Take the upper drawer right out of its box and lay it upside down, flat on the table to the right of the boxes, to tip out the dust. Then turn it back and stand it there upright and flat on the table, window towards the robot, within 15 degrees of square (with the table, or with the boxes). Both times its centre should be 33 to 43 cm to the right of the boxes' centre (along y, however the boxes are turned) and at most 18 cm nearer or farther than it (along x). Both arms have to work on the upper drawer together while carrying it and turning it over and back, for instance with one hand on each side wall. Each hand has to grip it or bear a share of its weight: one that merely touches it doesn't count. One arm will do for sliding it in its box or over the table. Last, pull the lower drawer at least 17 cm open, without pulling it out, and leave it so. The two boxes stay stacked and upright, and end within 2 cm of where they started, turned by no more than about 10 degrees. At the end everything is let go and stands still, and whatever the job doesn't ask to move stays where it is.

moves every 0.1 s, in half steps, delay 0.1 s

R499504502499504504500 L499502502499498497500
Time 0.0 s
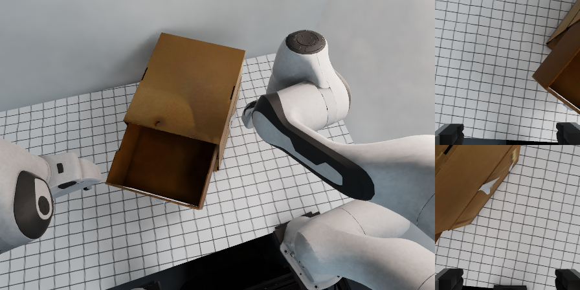C569 R539670333501600497593500538079e583582230 L407669283501600500593499536078e449582176

R500510506497506509500 L499504504
R498518512494512517500 L497508508496494494500
R501528517492518525500 L498510512494492492500
R500546523485526531500 L496516518490488486500
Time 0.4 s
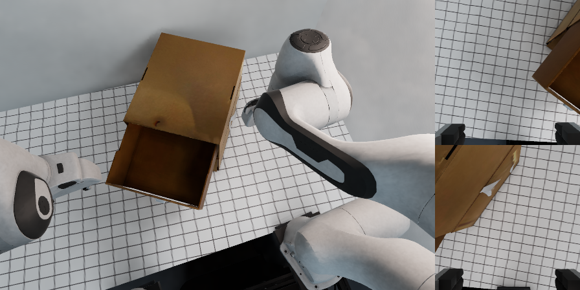C569 R538670334495600496594506533079e584582231 L407669283501600500593499537077e449582177

R500560525482530534500 L496524524487486481500
R499572527480534535500 L494530530484482478500
R497578528478536535500 L492534535484482478500
R494582525477538530500 L493536538483480475500
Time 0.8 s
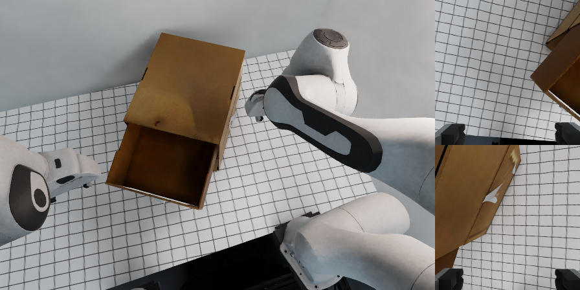C569 R538677338476597491596525514079e583580238 L407671285508600497590494542077e446580183

R490582522476538528500 L493536538483480475500
R489584520475540523500 L495536539481480475500
R490584518476542519500 L495536539481482476500
R489584515476544515500 L497536541481482476500
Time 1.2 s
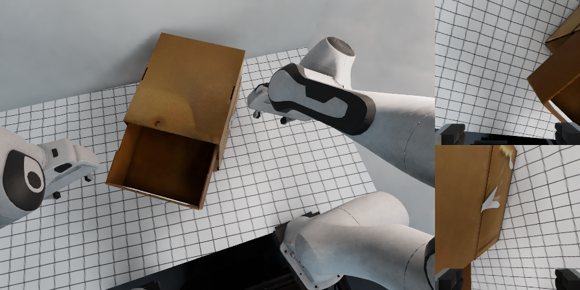C569 R537687341460591487591539489079e581577250 L407676289518598491586489550077e442577193

R489584513475546512500 L497538541483480475500
R489584509474546508500 L498538542483480475500
R487582508475548506500 L499540540483480475500
R485580506474550502500 L501540540481482476500
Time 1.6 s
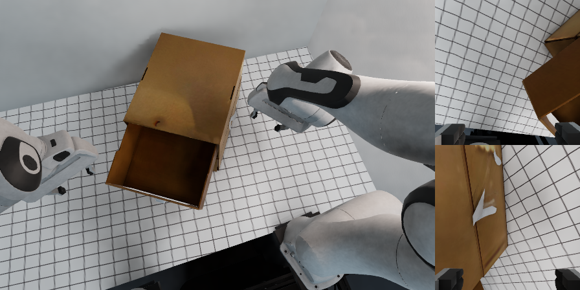C569 R535697343450586487583543464079e576576261 L406680294528595487580484557077e437576204

R484578503475552498500 L501540540481482476500
R484576499476554496500 L502540543481482476500
R482574496477554494500 L502540543482480477500
R480572489477554492500 L503542541482480477500
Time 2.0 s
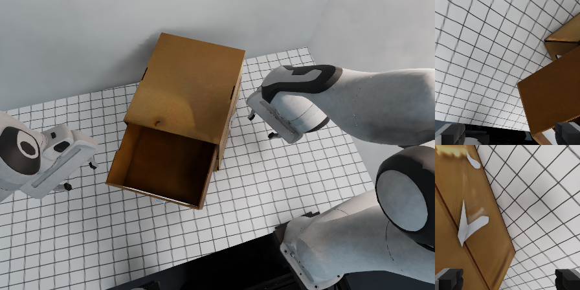C569 R532707343446584492569539439079e571577270 L407685298538591483574481565077e433577214

R480570485477554492500 L503542541483482475500
R476568477478554490500 L505542540483482475500
R476566473479552488500 L505542540481482475500
R476562466481552487500 L505542540481480476500
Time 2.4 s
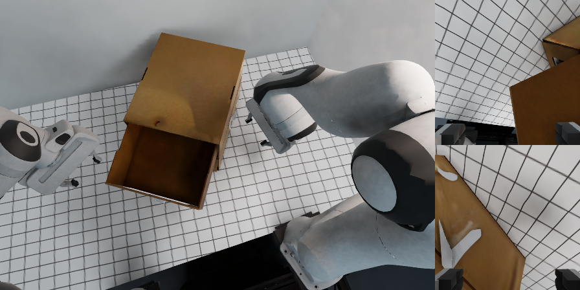C569 R529715342446584499550531419079e565578277 L408690303549585481566478571077e428579224

R475558462481554487500 L505542540481480475500
R474552453483554488500 L505542540481480475500
R471548448484554490500 L506544538481480475500
R468540438484554490500 L508546539480480472500
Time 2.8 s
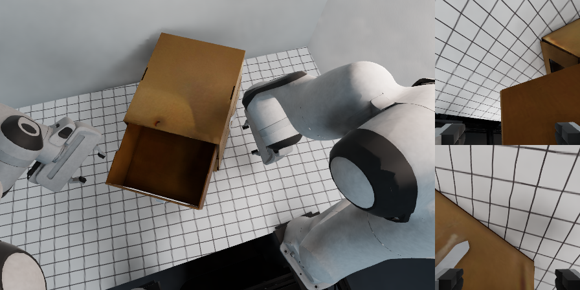C569 R524722337449586507526523406079e559580280 L409695307559578479558477578077e424582233

R466532433486554493500 L511546537478478471500
R463518424487552495500 L513546536479478470500
R459506416489548501500 L513546536477478469500
R468500428492536499500 L511538531481482475500
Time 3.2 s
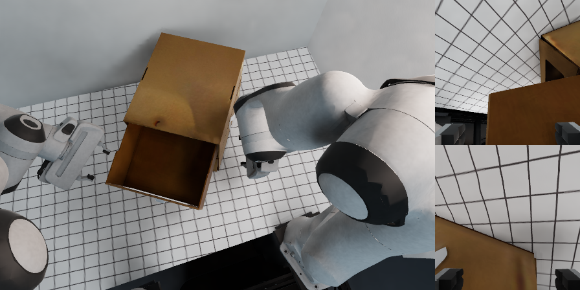C569 R517724328453587516498517401079e554580279 L412700311570568479547478585077e420587242

R471486429494526504500 L512534527483484475500
R472472427495522509500 L515528524483484475500
R470458422497522514500 L518526523483482475500
R480458434500516513500 L514520520486486480500
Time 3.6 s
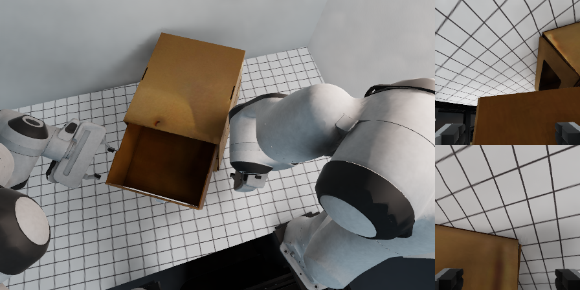C569 R510724318453586519482512402079e553580275 L414705313578559479539480590077e417591248

R483448433499510515500 L513518517487488481500
R486446436499506516500 L514516515487488481500
R486446436498508518500 L514514515487488483500
R487448439496508518500 L513514513489490483500
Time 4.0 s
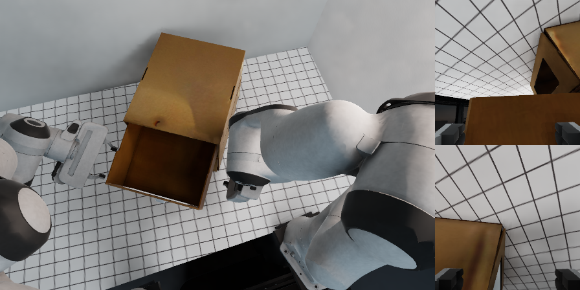C569 R506718310448583520477509403079e558578268 L416707314583553480533482593077e415594252

R489454446496506518500 L513512513490490486500
R495462454497504516500 L511510512492492487500
R498468461497504514500 L509508511493492489500
R501474466496502511500 L507506511493494489500
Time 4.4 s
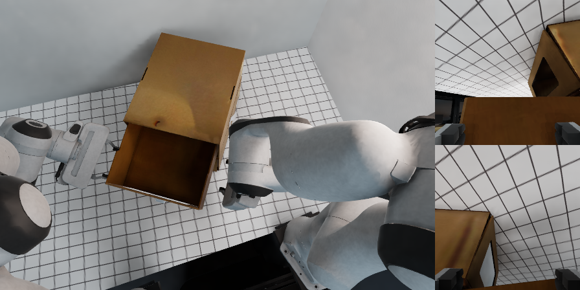C569 R503713305443580520475507403079e564576262 L417708315585549481530484594077e414595253

R500478468496502511500 L505506510495494490500
R500478470497502509500 L505506510495494490500
R500480470497500509500 L505506510495494490500
R500480470497500509500 L507506511495494490500
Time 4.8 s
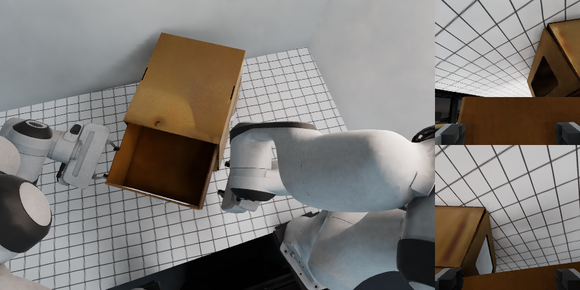C569 R502711303441578520474505404079e568576259 L417708315586547481529484594077e413596253

R501484473497500509500 L505506510494494492500
R503486478497500508500 L505506510494494492500
R506490481498500506500 L503504510496496492500
R508492484 L503504510496496492500
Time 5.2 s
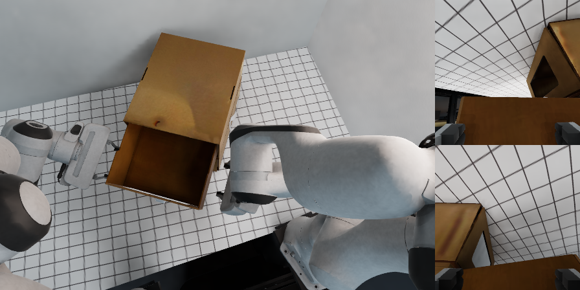C569 R502709301439577519474504404079e570576258 L418708315587546482528485595077e413597254

R507494486 L501506509498496495500
R507494486 L500506506
R506494487 L501504504
R503496491
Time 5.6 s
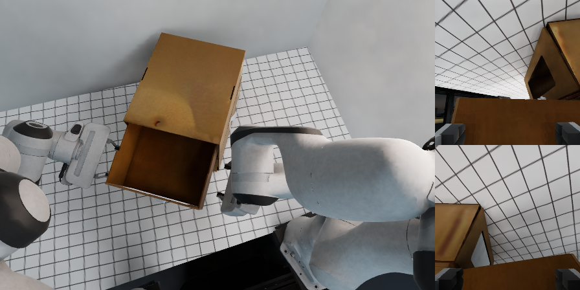C569 R502709300439577519473503404079e571576257 L418709316588544483526485595077e412598255

R502496494
L501496498
L501496498
L501496498
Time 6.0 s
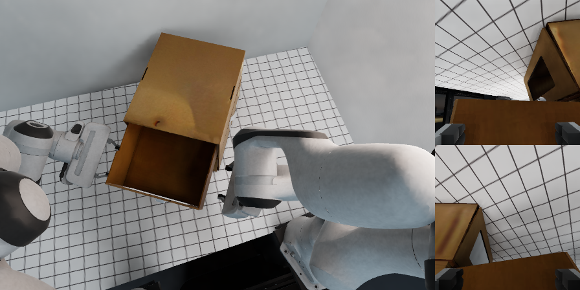C569 R503708299437576519474503404079e573576256 L418709316588543483526485595077e412598255

R499504502 L501496498
R499504502 L501496498
R499504502 L501496498
R499504502 L501496498
R499504502 L501496498
R499504502 L501496498
R499504502 L501496498
R499504502 L501496498
R499504502 L501496498
R499504502 L501496498
R499504502
R499504502 L501500496
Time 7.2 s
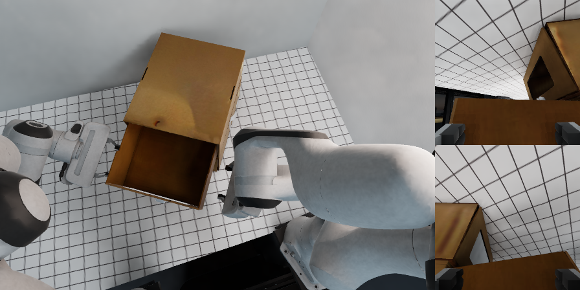C569 R503708299437576519474503404079e573576256 L418709317588544483526485595077e412598255

L501502496
L502502494
L502502494
R497500503 L502502494
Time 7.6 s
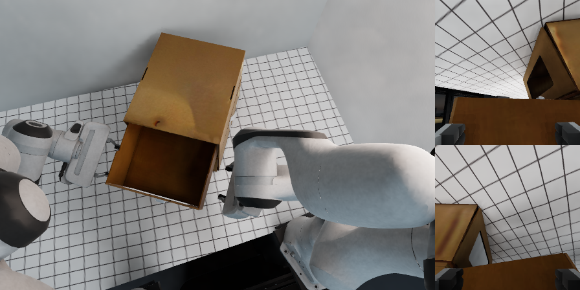C569 R503709299438576519474502403079e573576256 L418709317588544483526485595077e412598255

R497498503 L501502496
R497498503 L501502496
R497498503
hold
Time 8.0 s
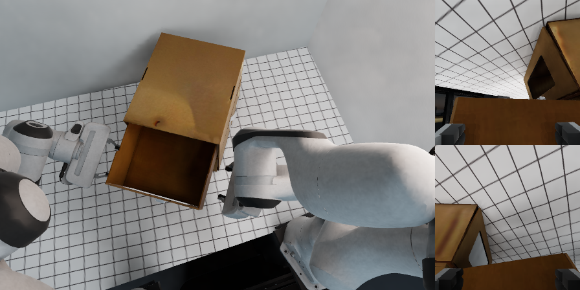C569 R502709299438576519474502403079e572576256 L418709316588543483526485596077e412598255

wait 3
R489502507 L508504501500502500500
R477504511498502499500 L519510500
R468506514 L528512499
R463508515 L534514501501502498500
R466508514 L533512503
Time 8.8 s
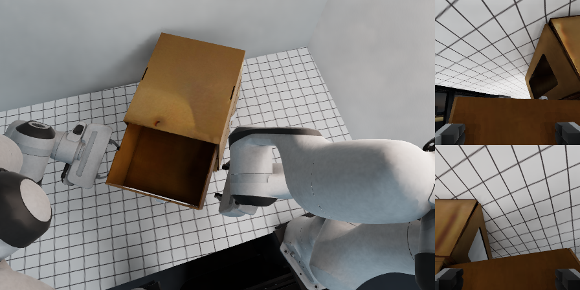C569 R499708301437576518474502403079e570576258 L421709315588543481527486595077e412598255

R471508511 L531510502
R475504506498504499500 L527508503
R479500506 L523506501503500499500
R478494503501504504500 L523502501
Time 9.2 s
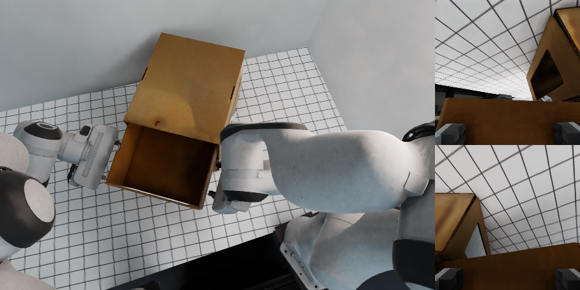C569 R495709302438576518474501403079e565576261 L424710315589542480528487595077e413598255

R478490503 L525502502501500498500
R470486502502502507500 L532500498501502496500
R461480504501500509500 L541500497
R452476505502500511500 L549500493500504494500
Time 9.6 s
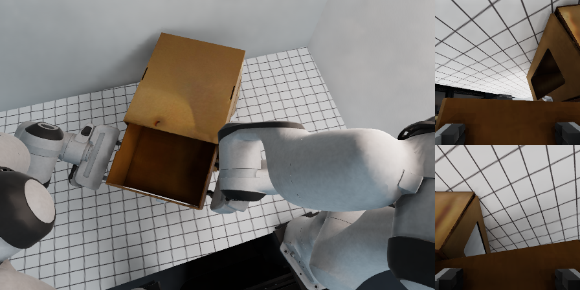C569 R494709302438576518474501404079e564576261 L425710315589542480527487595077e414597255

R441472505504500514500 L558498490498506493500
R432466507503498516500 L568498487497508490500
R423462508504498518500 L575498485497510490500
R426454506500496519500 L572490480492510491500
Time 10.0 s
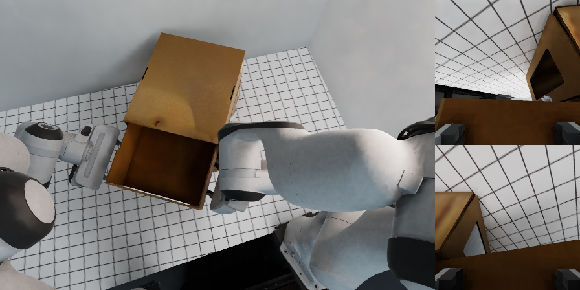C569 R494709302438576518473500404079e564576261 L425710315589542481527486595077e414597255

R428446501497496520500 L572482474487512494500
R427436496493496521500 L570474469481512494500
R429428493488496521500 L567466464479512495500
R427422486486496523500 L566464455475512494500
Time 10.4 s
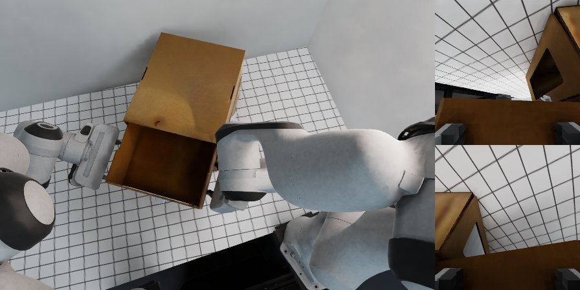C569 R494709302438577515473497404079e565576261 L424709315588543481526489596077e414596254

R427418479485496525500 L564464448475512494500
R424416463486498529500 L564468437475512492500
R421416454485502531500e562500460 L561474432475512492500
R419414434490502530500 L556478411481512487500
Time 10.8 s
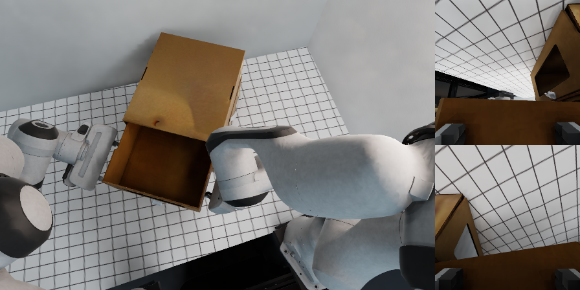C569 R493707298438578508474489404079e567576259 L423705311588543477527497596077e415594251

R417414421490500528500 L551480395484512486500
R418416424492500529500 L552482397487510483500
R418414417492500529500 L550476390485510482500
R418410413492502529500 L547472387481508481500
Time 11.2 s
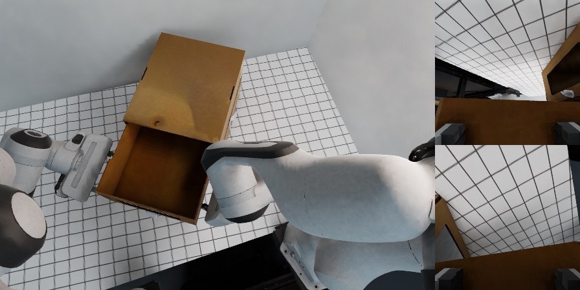C569 R490705288437577504474484405079e571576255 L421703300588540475526502596077e415591247

R421410416492502529500 L548470392481508481500
R422404414488502530500 L546464391477508480500
R423398415485502531500 L546458391475506481500
R424396419483504530500 L544456395475506481500
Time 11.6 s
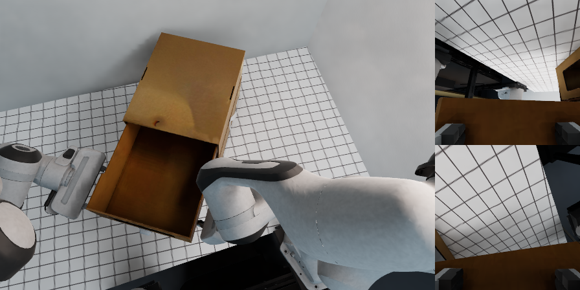C569 R487702276435576500475479405079e575576253 L418699288590534473526508596077e415588242

R425392422481504531500 L546454397474506483500
R425394428481504530500 L546454404474506485500
R426396437483506530500 L547458412475506485500
R430402446484506528500 L549462424479506487500
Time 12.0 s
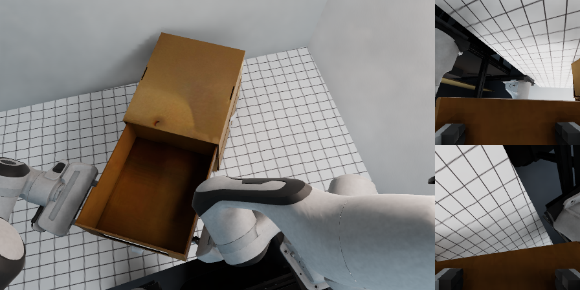C569 R484697265433574494476471407079e580577252 L415694277592528471525516596077e415586237

R431406460487506527500 L550470435481508487500
R433412467487506525500e541508484 L551474443483508488500
R435414474490506524500e537508483 L551478450486508487500
R436416478490506524500 L552480454486508487500
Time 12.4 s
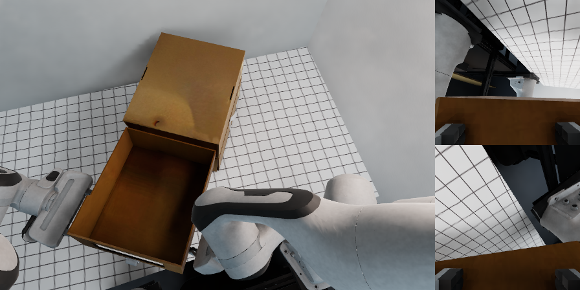C569 R483695259432572491476466409079e583577252 L414691271592526470525521595078e415584234

R436418484492506525500 L553482457487506487500
R437418487492506525500 L552482459487506487500
R437420487492506525500 L552480459487506487500
R437420487492506525500 L552480459487506487500
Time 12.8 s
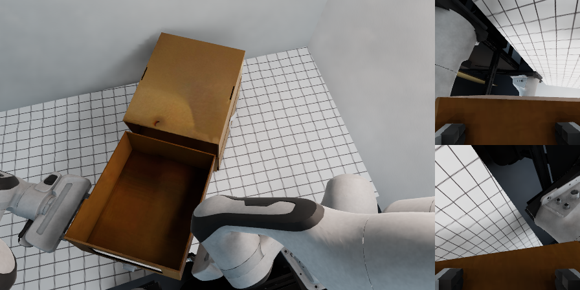C569 R483693256431572490476465410079e584577251 L414690268592525470525523594078e415584233

R440422490492506523500 L553484463489506488500
R441424495494506523500 L556486466491506489500
R444426498494506523500e527506488 L556488471491506489500
R443426500494506523500 L558490473491506489500
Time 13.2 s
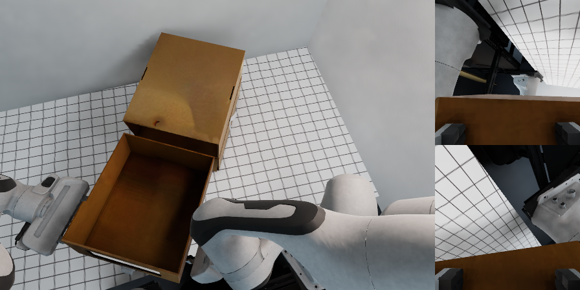C569 R482693255431571489477464410079e585578250 L413689267592524470524524594078e415584232

R443426500494506523500 L558490473491506489500
R444426504496506524500 L557490475491506489500
R443426506496506524500 L556490477493506489500
R443426506496506524500 L556490477493506489500
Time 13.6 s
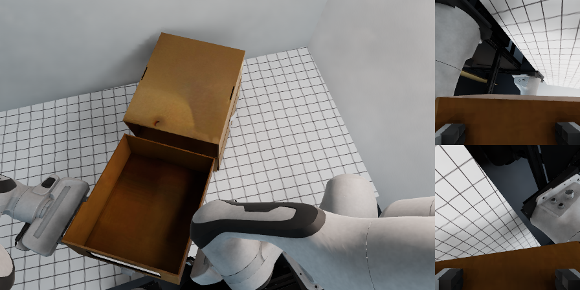C569 R482693254431571489476463410079e585578250 L413689267592524470525525594078e415583231

R443426506496506524500 L556490477493506489500
R443422512499506527500 L548488476494506487500
R443418519502506530500 L538488475494506487500
R424404531511500537500 L518474472500500487500
R404392539517494544500 L498462470507496486500
R382370549527488550500 L472436471517488482500
R391380541523490544500 L483444475514492484500
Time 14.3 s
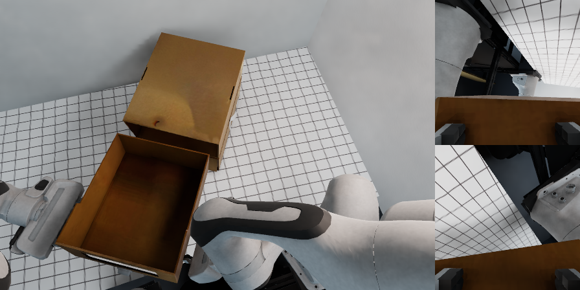C569 R478688257426567491481467408079e586578248 L408686265594524476519521596078e415583229

R383370540527486545500 L474430476520488484500
R406392527519490536500e504508463 L499448483514496484500
R405386531527486539500e503510459 L499438491523492482500
R402380534533484541500 L496426501530488481500
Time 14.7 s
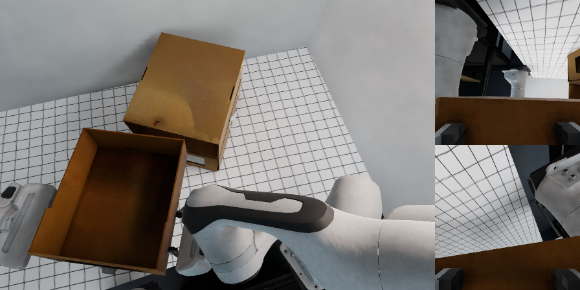C569 R469680262420559493490475404079e586579244 L399678263596525487510512599078e415581224

R402370540541482546500 L496414507539488477500
R416384529533484539500 L508430507532492479500
R421384526536484538500 L511430510536494481500
R430388527540482537500 L519430519540496482500
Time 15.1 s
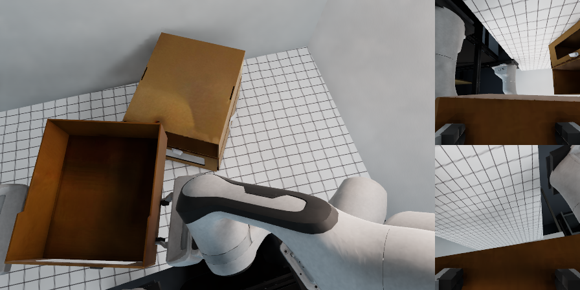C569 R462671268414550497498491400079e585580240 L392669263597523499502496600078e415580220

R430382531546480539500 L519422525547496480500
R433382534550478538500 L521420532553498482500
R437384531553478537500 L524420536555500483500
R442390529555478536500e495516447 L528426541556504483500
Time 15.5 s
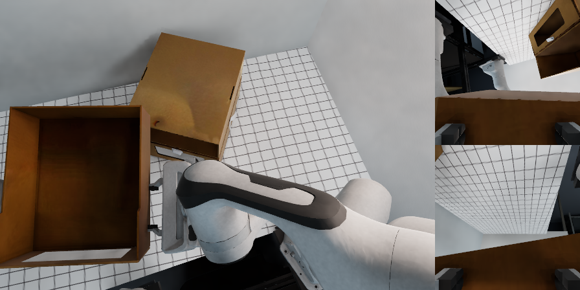C569 R457661276409541502505514401079e585581236 L389659266598519510496473596078e416579217

R446398528556478534500e490516448 L531432544558506484500
R448406529556478534500 L535440552558508486500
R450412529557476532500 L538446557558510486500
R449422538557474530500 L539454564558512486500
